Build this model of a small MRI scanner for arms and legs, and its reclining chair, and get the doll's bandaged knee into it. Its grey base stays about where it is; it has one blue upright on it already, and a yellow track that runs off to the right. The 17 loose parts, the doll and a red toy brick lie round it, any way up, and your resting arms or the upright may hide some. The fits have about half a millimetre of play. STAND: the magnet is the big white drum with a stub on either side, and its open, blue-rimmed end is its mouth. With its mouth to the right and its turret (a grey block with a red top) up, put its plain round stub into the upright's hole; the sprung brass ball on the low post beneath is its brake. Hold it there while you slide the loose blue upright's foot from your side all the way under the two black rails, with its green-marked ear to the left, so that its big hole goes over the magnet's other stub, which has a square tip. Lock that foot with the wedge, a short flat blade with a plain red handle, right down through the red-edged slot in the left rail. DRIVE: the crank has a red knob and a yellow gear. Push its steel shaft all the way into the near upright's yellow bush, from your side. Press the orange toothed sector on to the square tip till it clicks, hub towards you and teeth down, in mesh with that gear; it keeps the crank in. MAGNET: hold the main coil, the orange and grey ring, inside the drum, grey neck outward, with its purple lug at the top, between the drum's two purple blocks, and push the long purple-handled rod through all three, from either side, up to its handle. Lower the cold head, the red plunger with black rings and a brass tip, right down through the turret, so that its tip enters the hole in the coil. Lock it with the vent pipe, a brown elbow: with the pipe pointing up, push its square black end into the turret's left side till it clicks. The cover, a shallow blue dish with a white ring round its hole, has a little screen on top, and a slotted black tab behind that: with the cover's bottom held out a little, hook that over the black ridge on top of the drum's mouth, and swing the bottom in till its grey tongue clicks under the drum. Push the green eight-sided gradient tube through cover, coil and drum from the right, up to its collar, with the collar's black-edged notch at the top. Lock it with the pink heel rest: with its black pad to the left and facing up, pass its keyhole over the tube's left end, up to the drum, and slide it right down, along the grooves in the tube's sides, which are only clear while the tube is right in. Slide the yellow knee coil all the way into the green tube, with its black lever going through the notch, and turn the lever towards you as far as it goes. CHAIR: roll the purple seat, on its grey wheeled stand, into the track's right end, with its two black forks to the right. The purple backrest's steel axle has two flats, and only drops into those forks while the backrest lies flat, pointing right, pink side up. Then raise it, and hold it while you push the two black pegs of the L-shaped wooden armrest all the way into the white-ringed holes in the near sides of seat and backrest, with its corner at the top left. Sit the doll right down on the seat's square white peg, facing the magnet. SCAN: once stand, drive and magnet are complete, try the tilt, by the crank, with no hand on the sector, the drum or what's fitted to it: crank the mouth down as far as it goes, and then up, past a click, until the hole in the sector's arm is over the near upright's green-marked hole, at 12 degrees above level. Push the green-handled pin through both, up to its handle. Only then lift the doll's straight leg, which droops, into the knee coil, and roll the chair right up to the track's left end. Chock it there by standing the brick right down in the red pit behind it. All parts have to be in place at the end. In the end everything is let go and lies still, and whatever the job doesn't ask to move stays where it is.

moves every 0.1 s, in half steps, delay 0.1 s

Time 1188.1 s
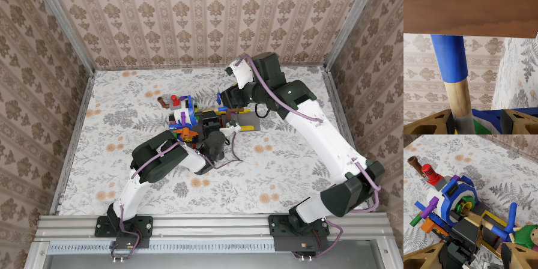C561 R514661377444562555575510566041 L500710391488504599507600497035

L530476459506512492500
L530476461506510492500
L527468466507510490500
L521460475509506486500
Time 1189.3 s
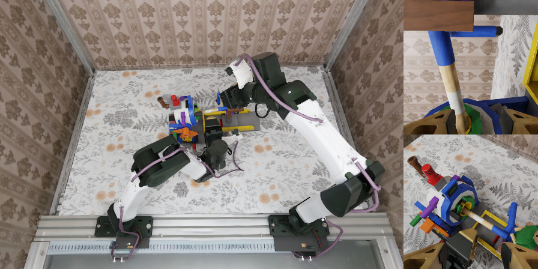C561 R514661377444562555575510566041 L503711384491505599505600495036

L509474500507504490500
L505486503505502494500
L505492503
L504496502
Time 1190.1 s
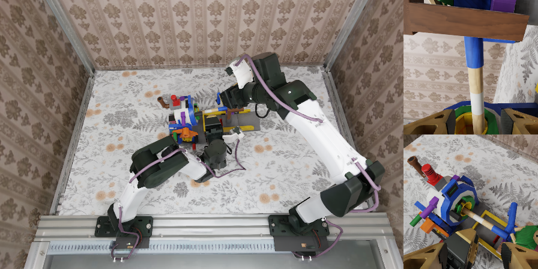C561 R514661377444562555575510566041 L504707383492502600511599499036

L504502502
hold
hold
R525490508496504505495 L494492475498502495500
R550480517494510508495 L486482449498504490500
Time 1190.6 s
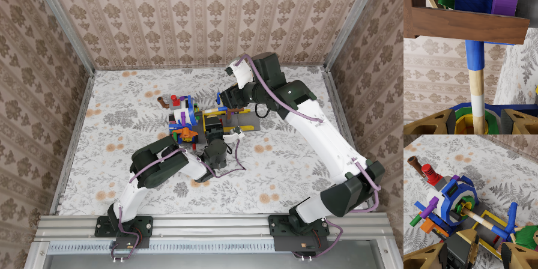C561 R515661377444562555575510565040 L504707383492501600511599499036

R573472524491516514495 L475474426497506483500
R576464521491516520495 L464470417494506480500
R573462515489514523495 L454472419493502477500
R544468501491508520500 L460492445493498486500
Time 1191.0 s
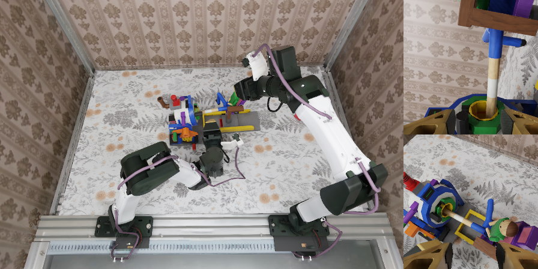C561 R527659383448562559581515556033 L503700373500501600520598499036

R538470498492508523495 L455500445492496485500
R540476499491510524495 L450506441487498485500
R554476503489514528495 L439498427487498481500
R542478500492512523495 L451494444490496484500
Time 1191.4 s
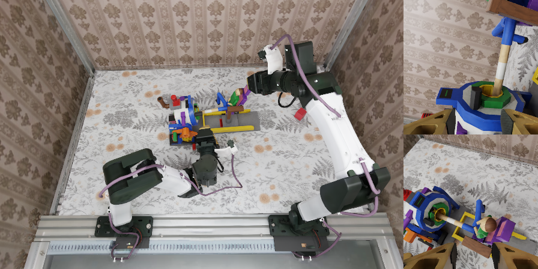C561 R536657386448560561584524548027 L499695363504503600530595496036

R540488495489514528495 L446496450486498478500
R545494490486518533495 L439502451483500476500
R538498489488514530495 L442510459484498482500
R540508486488518534495 L446502474483498476500
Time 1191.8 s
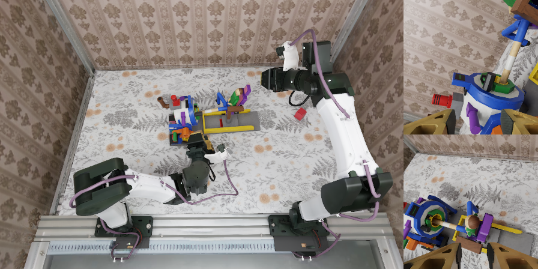C561 R546656387449558564586536537020 L494688355509505599547588491036

R533518482488520539495 L447508490479498474500
R537532469486526544495 L446506501474502470500
R536532466489528546495 L448500511472504465500
R527534462490528549495 L455506521471506464500
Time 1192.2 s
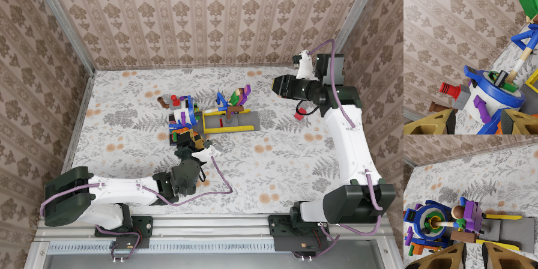C561 R555664382450555566582554518012 L486679353513510599567573484036

R524536463492528549495 L464508525468506465500
R519542469492528549495 L467506522468508460500
R515548474494528550495 L464508520469508459500
R499554488494526550500 L457520515467506458500
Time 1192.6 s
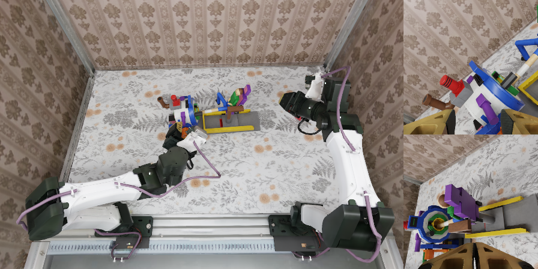C561 R559673375451551571572569501001 L480677357518516597579556476036

R487558500495524548500 L456530513466506460500
R484534510499516539500 L470532508472506471500
R478532523502516534500 L467542504473504472500
R470532530505516531509 L461554503472504471500
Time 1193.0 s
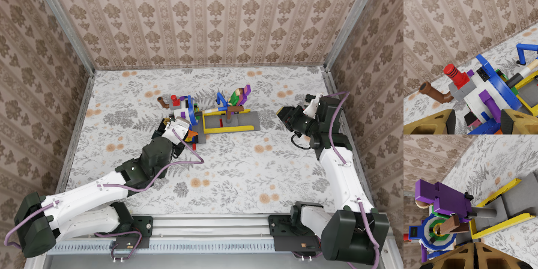C561 R559686373450546573556582486000 L474676360524522594588535469036

R470542530502516528500 L455558505473502474500
R471552537499518526500 L449574505470502475500
R471554546499520526500 L451584505470504475500
R472548544500518522500 L454584505472504476500
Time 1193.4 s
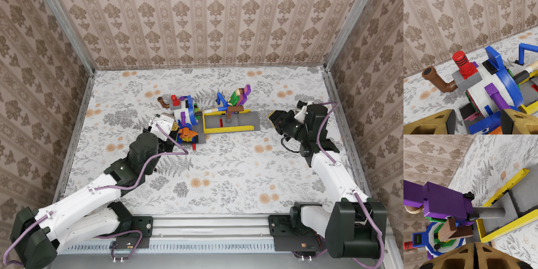C561 R552694376448542575544588481000 L466679362528526592593518467036

R470548545503518521500 L461580503474504476500
R468544549506518520500 L470570503475506477500
R468542544506516520500 L473562505479504479500
R469542543505516518500 L487544500485504484500
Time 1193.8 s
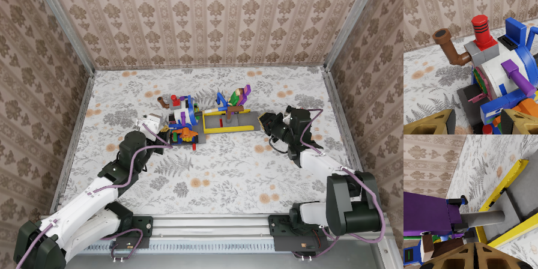C561 R546706381449540576534590475000 L457688365530533589594504467036

R472532540508516517500 L500530496492504489500
R471528537508514517500 L504520495494504493500
R480522528507514514500 L497518496495500496500
R484518524506512512500 L494520499
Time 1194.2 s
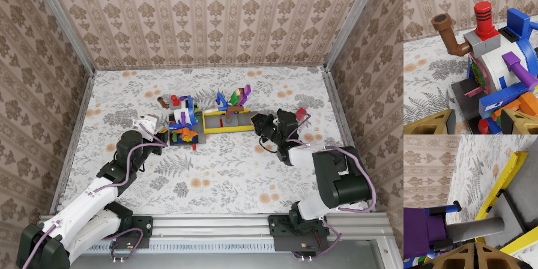C561 R540713386449538577527592472000 L457690365535535587593499464036

R487514518506510510500 L491520500
R489518515506508507500 L491516500
R490516513504508506500 L496510500
R492514512502506505500
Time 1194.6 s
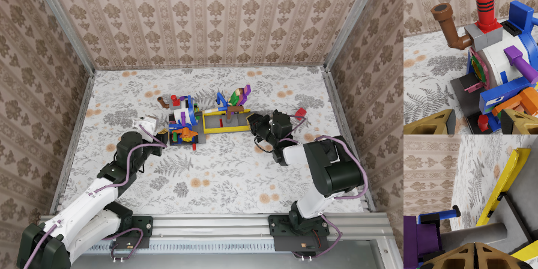C561 R538716388451535579522594473000 L457692364534536587593497464036

R493514510502506505500
R492516512502506505500
R489516510502506505500
R491510509
